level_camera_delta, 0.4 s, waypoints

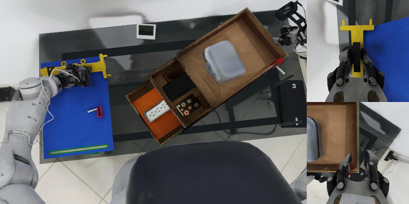R 492 865 443, -27 88 39, 82 0 57, 39. L -299 980 344, 52 63 57, 11 62 -78, 17. Camera 1056, 0 98 20, 100 0 0

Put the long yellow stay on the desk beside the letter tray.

R500500500500500500502 L522395488492497497483
